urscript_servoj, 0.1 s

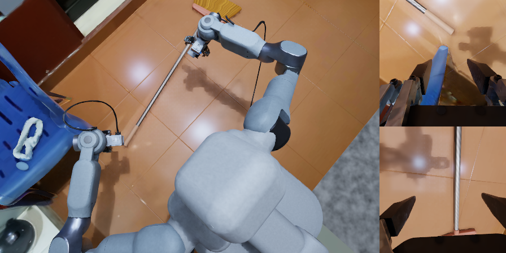R joints -38 29 -5 81 -27 2 -64, 485 -467 217, 25 1 -97, 95 18 24, 100. L joints 3 -42 44 -103 27 9 81, 461 168 297, 16 -2 -99, -70 70 -13, 54. Camera 97 23 1435, 11 -13 -99, -76 -65 0
servoj([-0.6688, 0.4986, -0.0826, 1.4130, -0.4777, 0.0347, -1.1217]) # right
rq_move(3) # right
servoj([0.0610, -0.7373, 0.7673, -1.8007, 0.4764, 0.1646, 1.4104]) # left
rq_move(120) # left

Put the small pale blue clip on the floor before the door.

servoj([-0.6706, 0.4989, -0.0835, 1.4134, -0.4777, 0.0377, -1.1219]) # right
rq_move(0) # right
servoj([-0.0584, -0.6297, 0.7876, -1.8911, 0.4382, 0.0475, 1.4651]) # left
rq_move(119) # left
